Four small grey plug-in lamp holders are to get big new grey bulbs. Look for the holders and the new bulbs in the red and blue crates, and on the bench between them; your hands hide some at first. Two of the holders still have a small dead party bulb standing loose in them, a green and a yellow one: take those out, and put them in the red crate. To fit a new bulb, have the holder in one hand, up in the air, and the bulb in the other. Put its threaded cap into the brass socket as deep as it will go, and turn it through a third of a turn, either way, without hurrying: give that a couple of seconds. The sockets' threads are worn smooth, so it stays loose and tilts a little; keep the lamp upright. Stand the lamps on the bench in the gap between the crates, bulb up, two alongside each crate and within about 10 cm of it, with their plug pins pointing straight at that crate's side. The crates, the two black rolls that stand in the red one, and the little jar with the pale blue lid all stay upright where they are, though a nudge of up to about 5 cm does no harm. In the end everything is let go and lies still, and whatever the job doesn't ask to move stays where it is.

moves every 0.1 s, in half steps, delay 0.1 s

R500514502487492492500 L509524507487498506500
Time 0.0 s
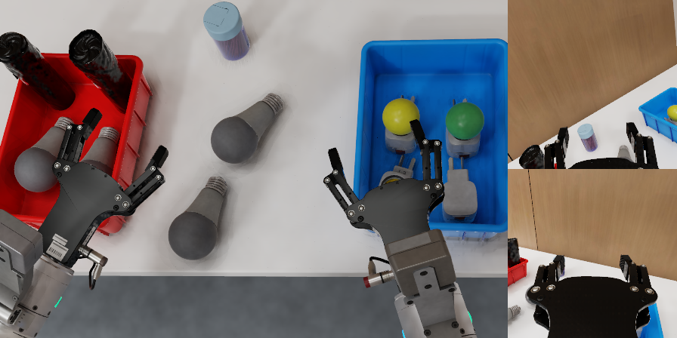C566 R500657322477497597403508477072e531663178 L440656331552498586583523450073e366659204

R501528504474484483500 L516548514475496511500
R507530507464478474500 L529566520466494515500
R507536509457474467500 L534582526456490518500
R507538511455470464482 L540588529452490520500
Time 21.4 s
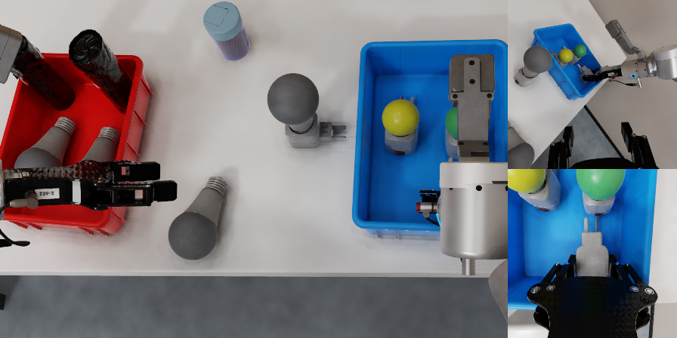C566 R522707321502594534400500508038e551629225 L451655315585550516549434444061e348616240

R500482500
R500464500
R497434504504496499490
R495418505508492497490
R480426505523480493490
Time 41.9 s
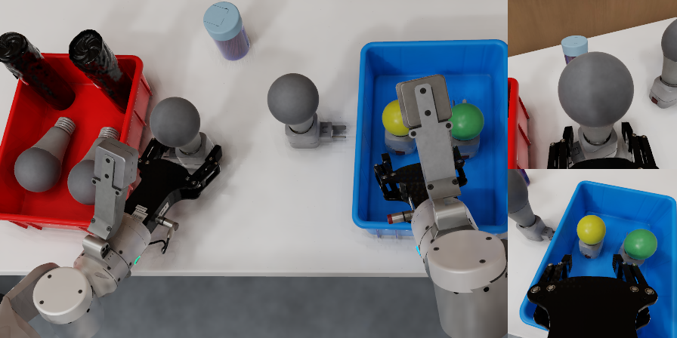C566 R510696333488567573401500484054e546648208 L442708349542533584589499455061e374645236

L492494485
L486484472
L478472454500496500500
L476464443498490500500
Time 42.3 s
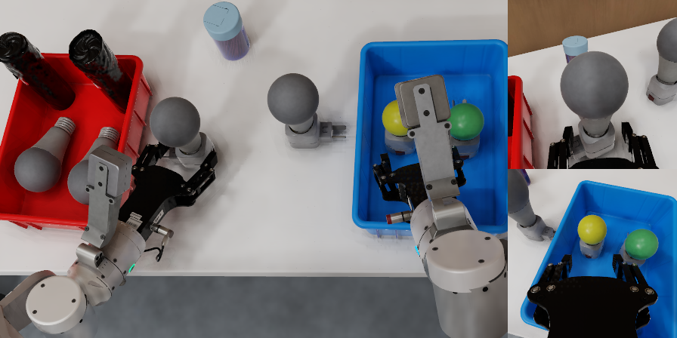C566 R509697333488567573401500484054e546648208 L440706345541533585590500456061e369644234

L490458439496498502495
L501454443494506503495
L505448445491532505500
L511444442489558506500
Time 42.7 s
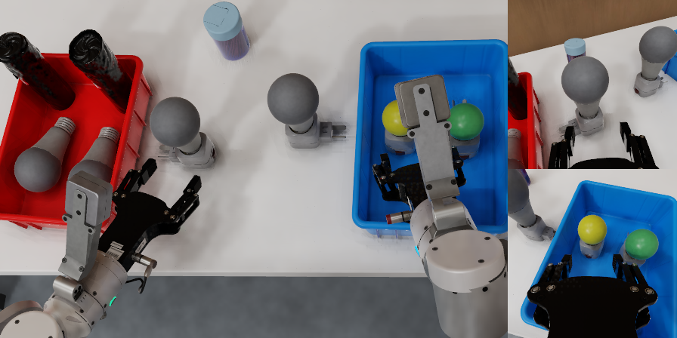C566 R509697333488567573401500484054e546648208 L439698333543538582588500453057e356640230

L502436451493564509500e435434498
L502436453493564511500e457440508
L506436455493564511500
L507434459496564513500
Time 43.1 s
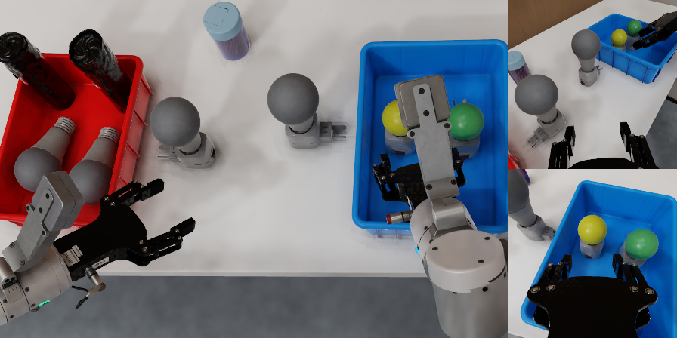C566 R509697333488567573401500484054e546648208 L443687320574547549556498417057e345628231

L512442468498562514500
L519444477500560514500
L531452492501550510500
L537460505503540508500
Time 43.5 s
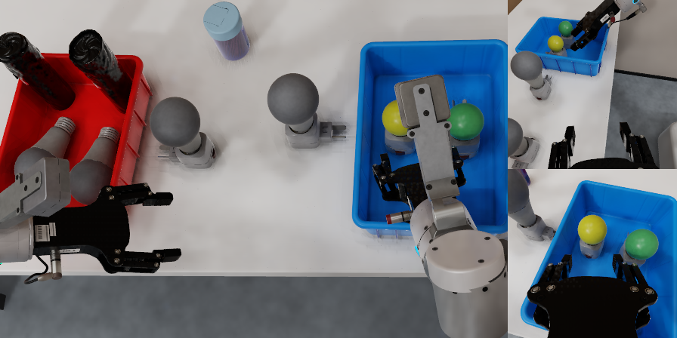C566 R509697333488567573401500484054e546648208 L446677311583555511514499401057e348619239

L523480507501520506500
L509488509
hold
hold
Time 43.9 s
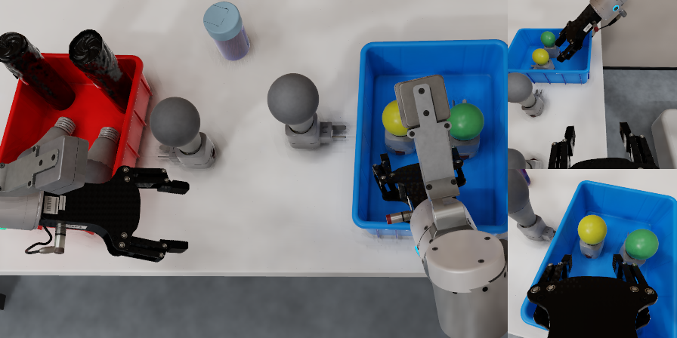C566 R509697333488567573401500484054e545648209 L450674312582558501501500400057e355616245

hold
R496516519
R493532537
R491538541
R495534539
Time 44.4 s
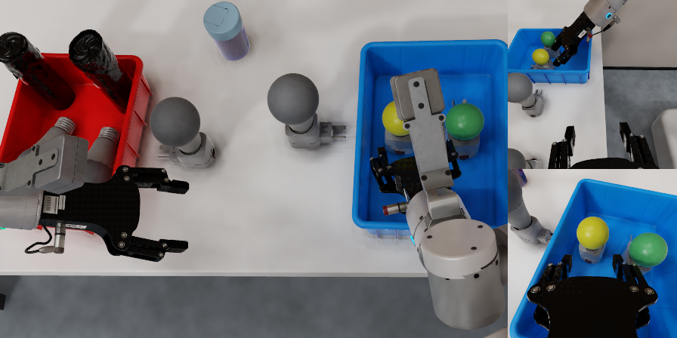C566 R508701337488567573401500483054e543648212 L450674312582558501501500400057e355616245

R496528533
R497522525
R498514518
R498510514
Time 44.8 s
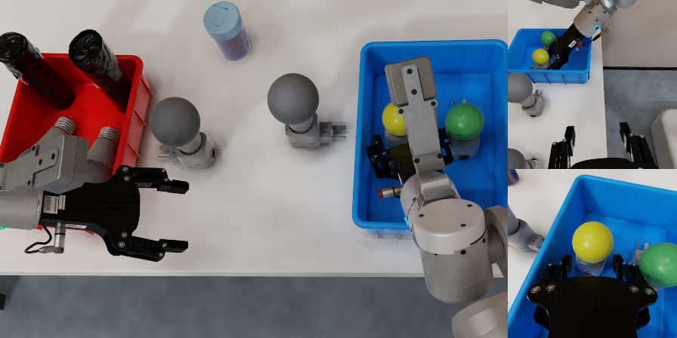C566 R508706343488567573401500484054e538648218 L450674312582558501501500400057e355616245

R497508510
R499506506
R501504504500498500460
R500502502500498500460
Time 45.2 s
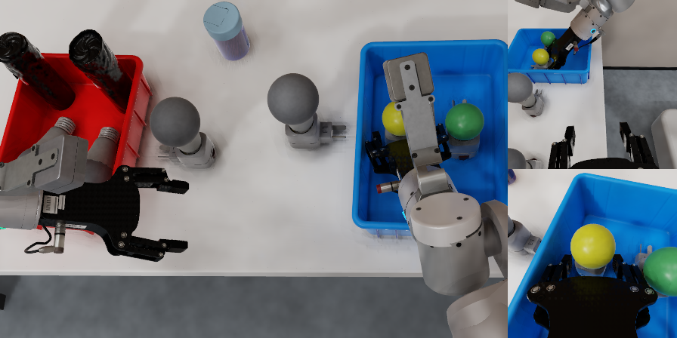C566 R507707345488567573401500483048e536647220 L450674312582558501501500400057e355616245

R500500502500500500460
R502500500500500500460
R502500500500500500460
R503484492
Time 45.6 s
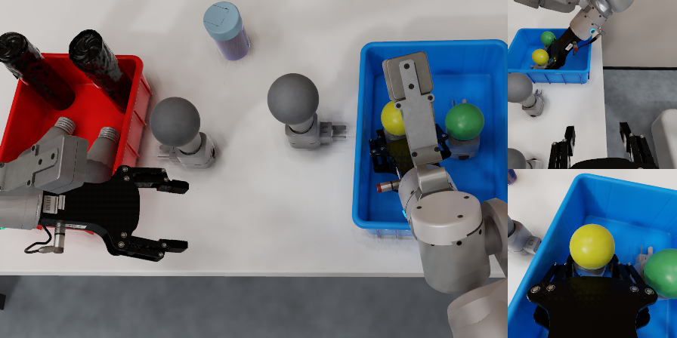C566 R507708345487567573401500483042e537647220 L450674312582558501501500400057e355616245

R504466485
R503444479
R503432473502498500490
R487432463502486502490
